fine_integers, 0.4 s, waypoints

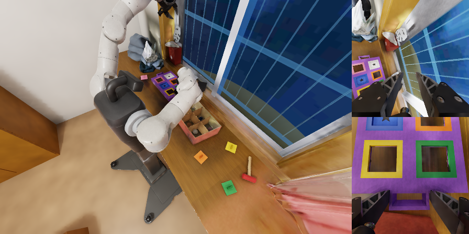R 499 111 92, 6 24 -97, 97 -23 1, 76. L 628 303 601, 69 0 -72, 66 -42 63, 32. Camera -110 -435 913, 41 40 -82, 70 -71 0
49910,11064,9179,-23302,-18480,-3021,7605,62764,30282,60140,21848,13977,8750,3164

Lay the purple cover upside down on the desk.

47834,8841,13790,-19647,-15859,-4467,3534,62762,30270,60153,21848,13969,8747,3136
